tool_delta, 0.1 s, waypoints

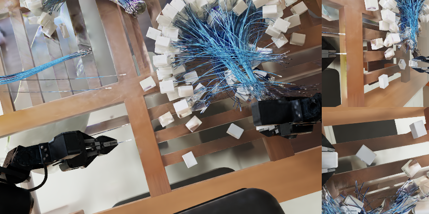R 250 875 115, -33 94 -4, -9 1 100, 24. L -122 886 66, 80 57 20, 24 0 -97, 1. Camera 909, 0 98 17, 100 0 0

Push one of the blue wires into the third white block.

R521501484500501498476 L504501488500500500499
